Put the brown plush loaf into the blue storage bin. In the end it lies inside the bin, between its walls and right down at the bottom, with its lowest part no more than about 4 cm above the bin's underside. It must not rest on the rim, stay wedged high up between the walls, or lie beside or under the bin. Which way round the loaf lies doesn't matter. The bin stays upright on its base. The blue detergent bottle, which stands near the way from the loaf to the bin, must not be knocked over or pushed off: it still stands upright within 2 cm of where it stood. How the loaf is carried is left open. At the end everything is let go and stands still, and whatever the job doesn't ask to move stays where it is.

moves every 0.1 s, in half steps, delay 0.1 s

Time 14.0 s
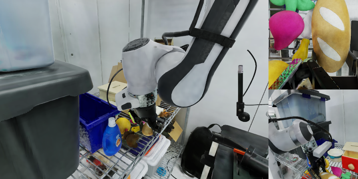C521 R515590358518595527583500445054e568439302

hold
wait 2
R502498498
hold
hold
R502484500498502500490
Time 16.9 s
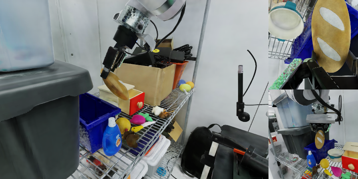C521 R474536363453588491487483402054e587426303

R502482504500504506490
R502482502500504506490
R502482502500504506490
R502482502500502506490
R502482502500502506490
R502482502500502506490
R502482502500502506490
R502482502500502506490
R502482502500502506490
R504484502
R506490502
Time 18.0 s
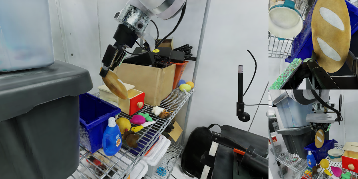C521 R474534363452587491485481403053e588426304

R506496498
R506500496
R506502496
R506502496
R506502496
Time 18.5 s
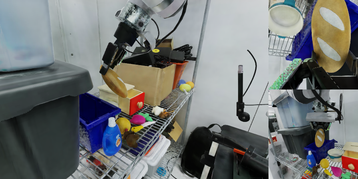C521 R474533364451586491485481403053e588426303

R506502496
R504502496
R504500496
hold
hold
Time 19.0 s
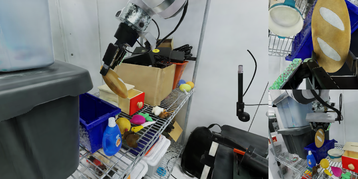C521 R474533363451587491485482403053e588426303

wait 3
R484502495500508506490
R466502492499514512490
R443504483497524520490
R423508476495530526490
R419534476495532528490
